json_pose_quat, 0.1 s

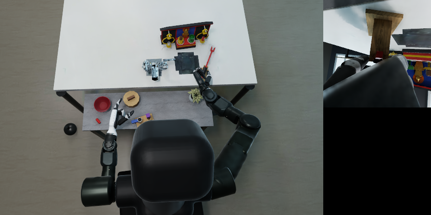R 593 -293 62, 78 -39 -49, 38 92 -12, 28, tips -31 61 207, -23 105 200, -28 70 135, -50 80 129, -71 91 124. L 413 146 74, 68 -68 28, 73 62 -30, 96, tips 2 16 209, -1 134 206, 19 64 148, 41 72 143, 64 83 142. Camera 33 -11 1188, 30 -2 -95, -6 -100 0
{"right": {"position": [0.593, -0.293, 0.062], "rotation": [0.481, 0.139, 0.853, -0.148], "gripper": 0.028, "thumb": [-0.031, 0.061, 0.207], "index": [-0.023, 0.105, 0.200], "middle": [-0.028, 0.070, 0.135], "ring": [-0.050, 0.080, 0.129], "little": [-0.071, 0.091, 0.124]}, "left": {"position": [0.413, 0.146, 0.074], "rotation": [0.682, 0.139, 0.586, -0.415], "gripper": 0.096, "thumb": [0.002, 0.016, 0.209], "index": [-0.001, 0.134, 0.206], "middle": [0.019, 0.064, 0.148], "ring": [0.041, 0.072, 0.143], "little": [0.064, 0.083, 0.142]}}

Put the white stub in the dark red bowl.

{"right": {"position": [0.593, -0.292, 0.060], "rotation": [0.482, 0.137, 0.853, -0.147], "gripper": 0.036, "thumb": [-0.031, 0.061, 0.206], "index": [-0.023, 0.104, 0.200]}, "left": {"position": [0.412, 0.144, 0.074], "rotation": [0.682, 0.139, 0.585, -0.415]}}
